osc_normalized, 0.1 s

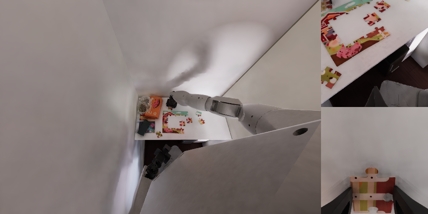R 489 -368 12, 2 1 -100, -83 -56 -2, 44. L 200 -66 181, 20 -75 -63, -97 -25 -1, 0. Base. Head -38 65. Camera 183 7 983, 34 -27 -90, -62 -79 0

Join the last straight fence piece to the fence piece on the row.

[-0.027, 0.025, 0.008, 0.004, 0.013, 0.015, 0.13, 0.000, 0.000, 0.000, 0.000, 0.000, 0.000, 1.00, 0.000, 0.000, 0.000, 0.000, 0.000]
